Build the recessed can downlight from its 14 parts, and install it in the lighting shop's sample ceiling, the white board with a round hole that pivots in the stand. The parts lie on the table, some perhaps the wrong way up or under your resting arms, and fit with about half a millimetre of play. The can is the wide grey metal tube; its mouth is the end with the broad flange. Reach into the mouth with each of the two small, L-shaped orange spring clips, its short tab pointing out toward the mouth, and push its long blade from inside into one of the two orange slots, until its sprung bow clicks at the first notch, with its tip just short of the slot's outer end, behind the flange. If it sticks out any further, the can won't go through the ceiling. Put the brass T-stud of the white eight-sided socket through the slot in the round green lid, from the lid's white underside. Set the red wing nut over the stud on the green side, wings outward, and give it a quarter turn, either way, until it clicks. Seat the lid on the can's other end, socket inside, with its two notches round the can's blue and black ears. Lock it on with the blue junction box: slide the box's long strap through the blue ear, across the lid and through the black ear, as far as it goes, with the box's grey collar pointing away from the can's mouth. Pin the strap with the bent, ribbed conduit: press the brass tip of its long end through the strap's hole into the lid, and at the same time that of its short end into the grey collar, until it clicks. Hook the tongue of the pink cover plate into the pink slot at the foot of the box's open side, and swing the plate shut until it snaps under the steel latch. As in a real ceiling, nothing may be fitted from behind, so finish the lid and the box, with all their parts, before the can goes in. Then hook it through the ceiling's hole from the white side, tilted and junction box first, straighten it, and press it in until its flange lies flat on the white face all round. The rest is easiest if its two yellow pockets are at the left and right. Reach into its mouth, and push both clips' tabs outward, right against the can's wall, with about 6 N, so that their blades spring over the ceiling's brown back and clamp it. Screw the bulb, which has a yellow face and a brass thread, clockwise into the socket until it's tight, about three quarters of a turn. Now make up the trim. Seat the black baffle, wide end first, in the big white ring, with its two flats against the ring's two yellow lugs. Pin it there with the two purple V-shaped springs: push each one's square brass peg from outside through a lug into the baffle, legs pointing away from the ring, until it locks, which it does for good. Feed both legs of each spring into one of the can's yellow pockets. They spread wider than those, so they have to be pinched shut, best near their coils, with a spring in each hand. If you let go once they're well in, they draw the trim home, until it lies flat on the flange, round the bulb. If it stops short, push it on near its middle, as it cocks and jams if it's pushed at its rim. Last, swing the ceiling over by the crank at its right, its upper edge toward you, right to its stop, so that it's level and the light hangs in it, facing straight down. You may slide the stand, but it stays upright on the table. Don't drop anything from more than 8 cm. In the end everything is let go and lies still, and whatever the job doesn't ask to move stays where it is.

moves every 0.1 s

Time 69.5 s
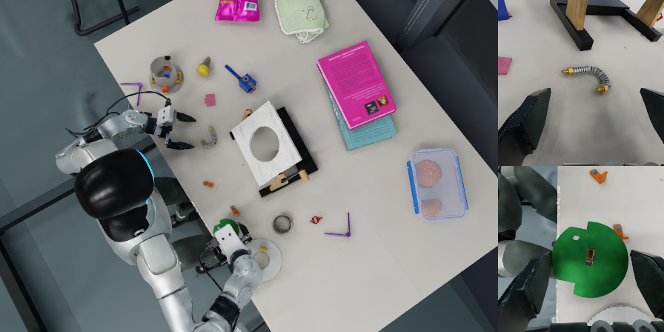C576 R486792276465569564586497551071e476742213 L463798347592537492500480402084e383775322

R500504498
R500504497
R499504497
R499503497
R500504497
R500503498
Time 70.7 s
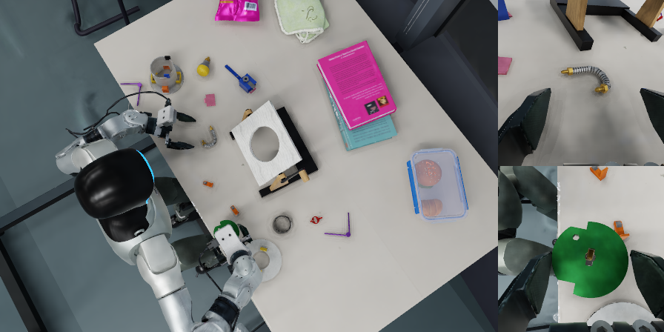C576 R487793275465570562587499550071e476741213 L463798347592537492500480402084e383775322

R499487501
R500487504
R500490505503498500490
R506494495503498500490
R511496485
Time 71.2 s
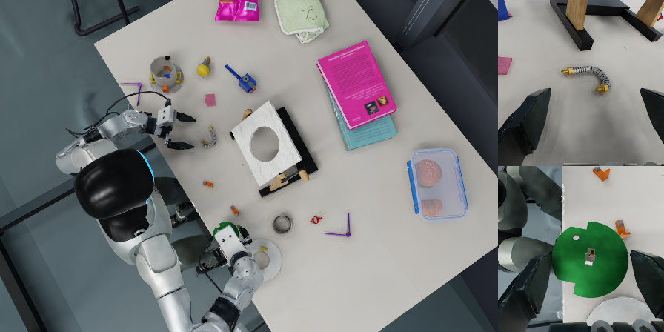C576 R486790274464571561586500551071e476738213 L463798347592537492500480402084e383775322

R515497480
R515496483503499498490
R513496486502499497490
R508496492
R507496495
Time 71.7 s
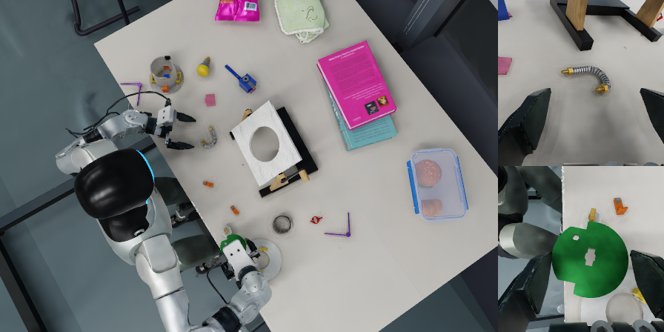C576 R492791265464571561587500550071e474739212 L463798347592537492500480402084e383775322

R506496495
R507496495
R506496495
R506496496
R506496496
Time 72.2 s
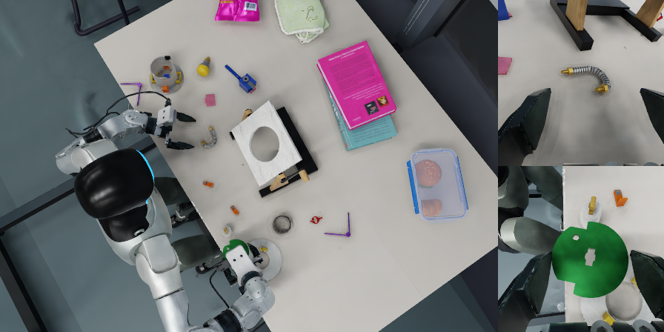C576 R494791262464571561587500550071e474740212 L463798347592537492500480402084e383775322

R506496497
R505496499
R503496501
R501496502
R501496503
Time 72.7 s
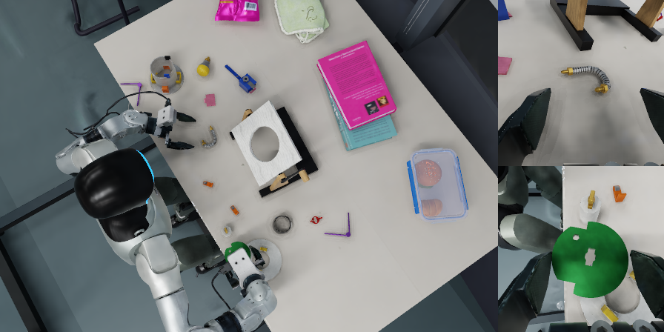C576 R494791260465571561586500550071e474741212 L463798347592537492500480402084e383775322

R501496503
R502495504
R502496503
R501497502
hold
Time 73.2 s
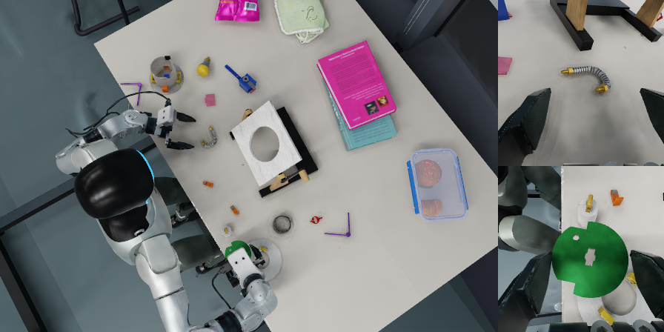C576 R495790261465570562586498551071e474741212 L463798347592537492500480402084e383775322

hold
hold
hold
R494501511
R488501521
R484502526
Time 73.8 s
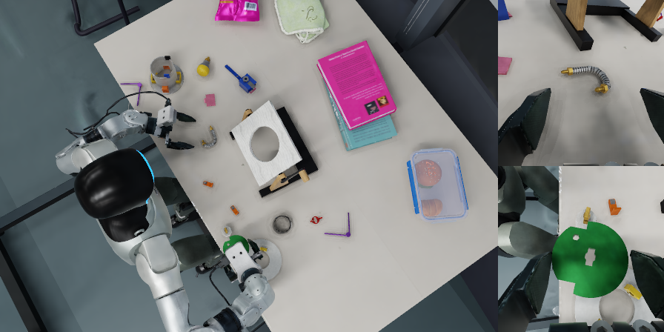C576 R493790266465569563586497551071e474740212 L463798347592537492500480402084e383775322

R484504523
R488504518
R490503515
R491503512
R492503510
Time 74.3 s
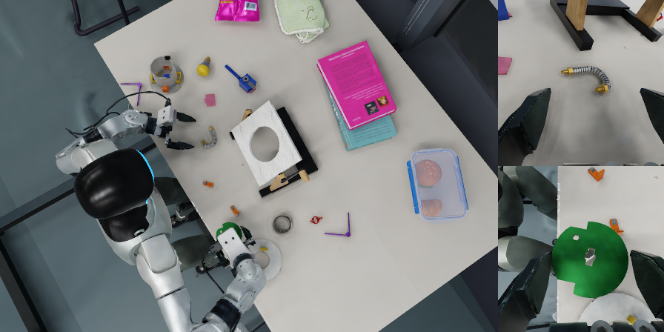C576 R489790273465569563586498551071e476739213 L463798347592537492500480402084e383775322

R493503508
R494503507
R494503506
R496503504
R497504502
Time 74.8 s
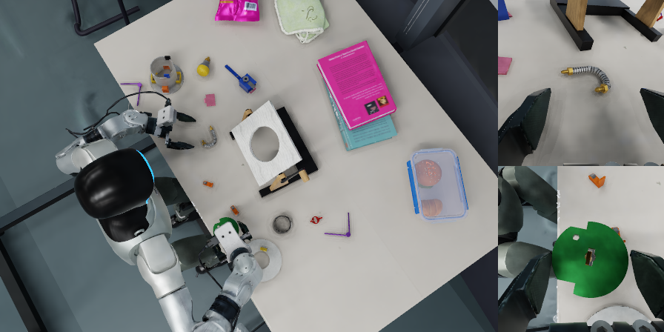C576 R486790277465569563586498551071e477740213 L463798347592537492500480402084e383775322

R498504500
R498505500
R499505500
R499504500
R500503499
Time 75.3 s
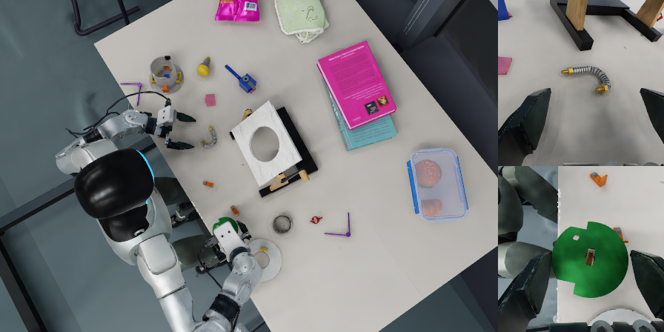C576 R486792277464570562586498551071e477741214 L463798347592537492500480402084e383775322

R500502499
hold
hold
hold
hold
hold
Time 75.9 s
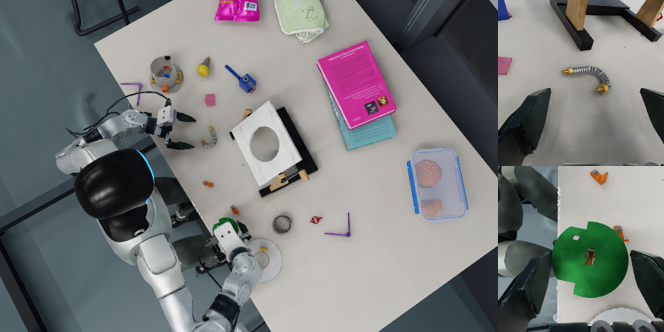C576 R486792277465570562586498551071e477741214 L463798347592537492500480402084e383775322

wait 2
R500500500501501501490
R501500500
R501500499
hold
R500501500
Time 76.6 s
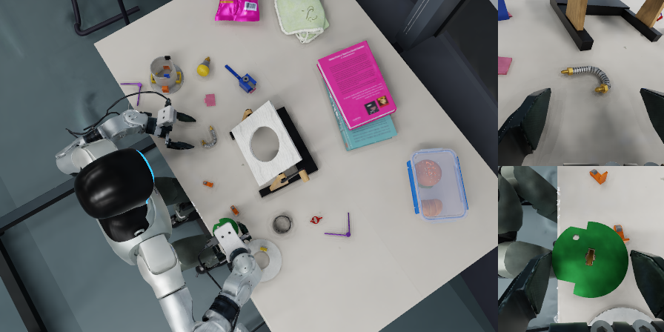C576 R486792277465569563587499550071e477741213 L463798347592537492500480402084e383775322

R501503500
R500505500
R500506499
R500504499
R500502499
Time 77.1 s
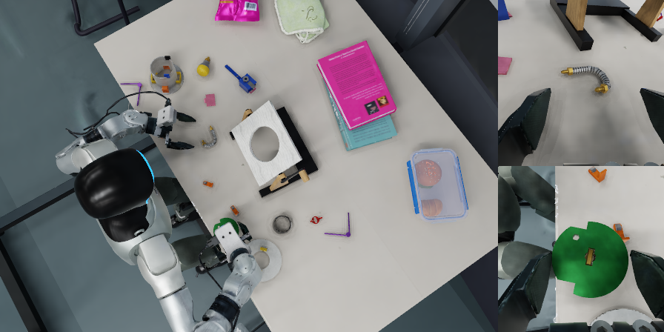C576 R486794277465569563587498550071e477743214 L463798347592537492500480402084e383775322

hold
hold
R499504500
R499507500
R500508500
R500509499
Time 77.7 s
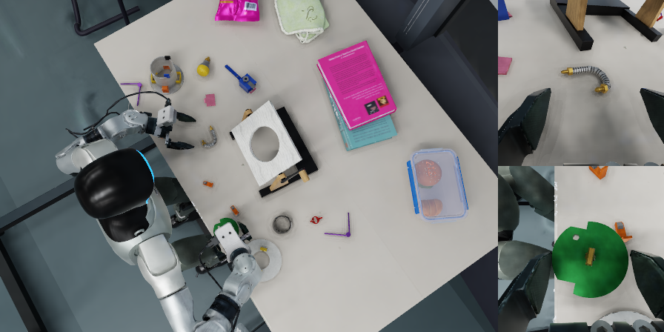C576 R486796277465569563587498550071e477745214 L463798347592537492500480402084e383775322

R500506499
R499503499
hold
hold
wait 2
R499501499499499500514 L504493487501505499500
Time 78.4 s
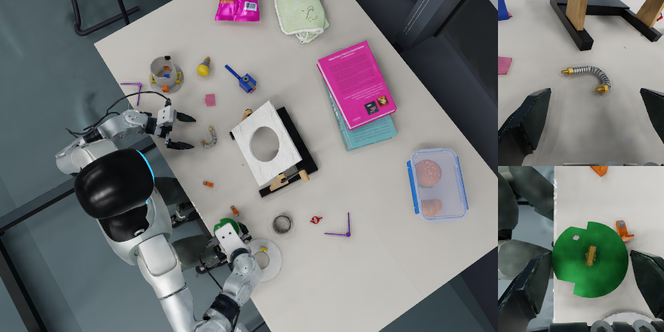C576 R486797277465569563587498550072e477746214 L463798347592537492500480402084e383774322

R499501499499499500514 L507487473502509497500
R500500500500500500510 L510482463502513497500
L507487473502510498500
R504492495 L507490471502510498500
R507486489 L509491466502511497500
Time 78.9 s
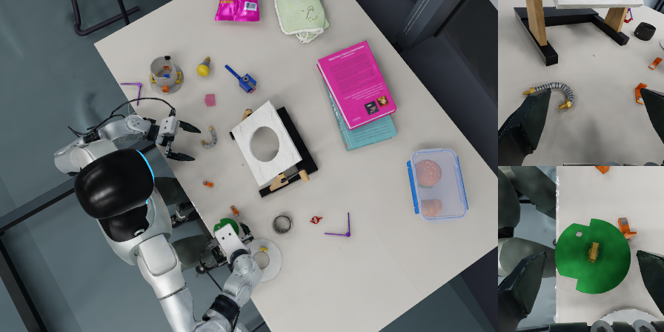C576 R486797276465570562586499550083e477745214 L466792336592534481486482403084e383774323

R510480486 L510489459502514496500
R510485493 L507493472502510498500
R512486497502504499500 L507495471502510498500
R514487498501507499500 L508495466502512497500
R516485497501510499500 L510494459502515496500
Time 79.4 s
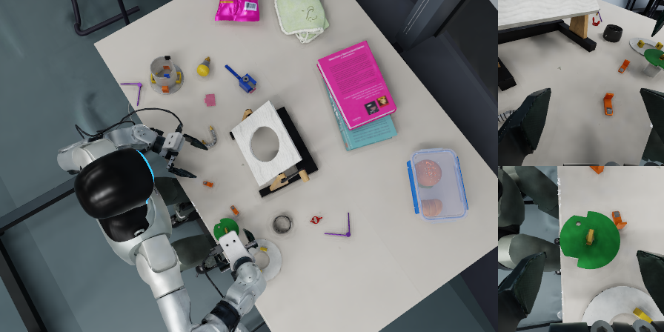C576 R489791271466570563588500547083e475738212 L471789321588530464467487407084e385775324

R519487501501513499494 L510496457503515496500e511505512
R520489504501515499494 L509499455503515496500e513506512
R519490506501515499500 L509500455502515496500
R518492505501516499495 L509501455501515496500
R519493505501516499500 L509505456502515497500
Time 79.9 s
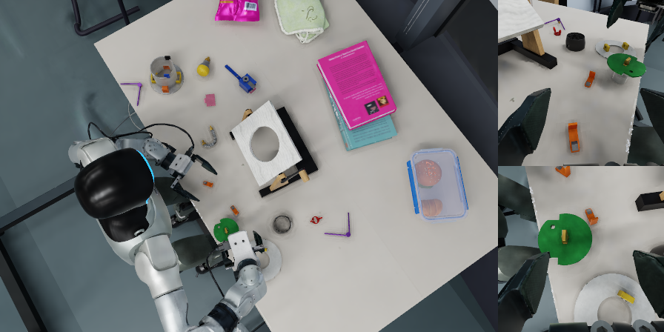C576 R496787272481570569596500527075e474735212 L476787303580526446446494416084e392779328

R519494505501516500500 L508509456502515498500
R518495505501516500495 L507512456502515498500
R517496504501516500500 L507515457502515498500
R517496503500516500500 L507515456503515497500
R513497502500511500500 L504510469502511498500
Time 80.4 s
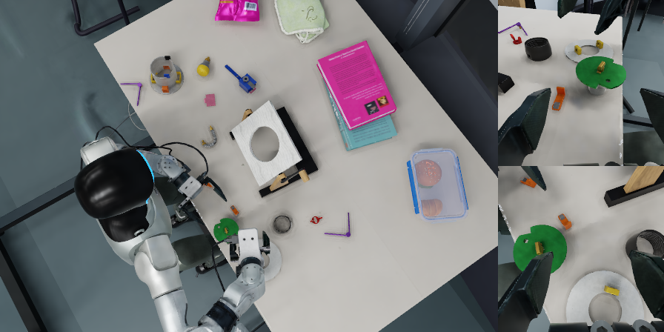C576 R503786274496570571600500505069e474735212 L480792286569526432430500428084e402784328

R516498502500514500500 L499505483501506499500
R521498504501519500500 L498501493
R524498505501523500492 L499499495
R524499505500523501491 L499499495
R523501503500523501491 L499498495
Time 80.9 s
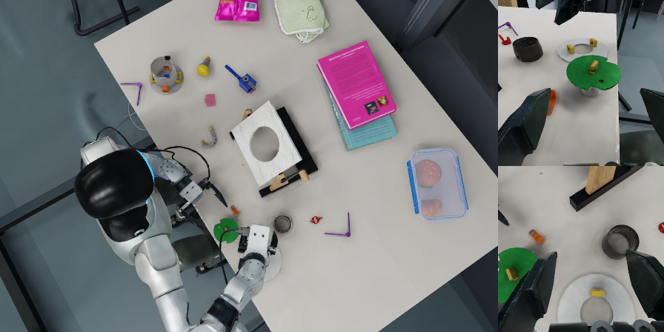C576 R512785276517569570597499477060e476735213 L480794284567526431428500431084e403784328

R523503502500524501495e508504505 L499499496
R523505502500524502494 L500498498
R522507502500524502495
R522511499499524503494
R522512498499525503500
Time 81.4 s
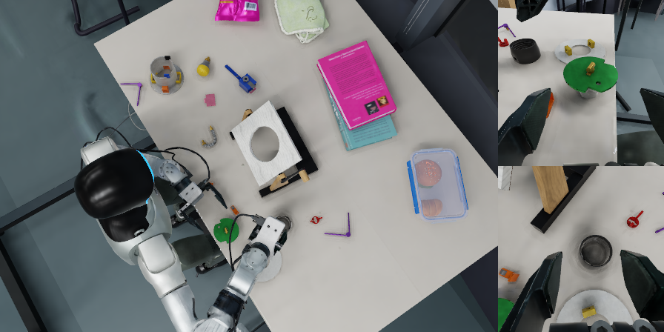C576 R522785280540568562584499446051e481738216 L480793283567526430428500431084e403784328

R522514498498525503500
R521515498498525503500
R522515498498524503500
R523514498498524502500
R523513498498522501500
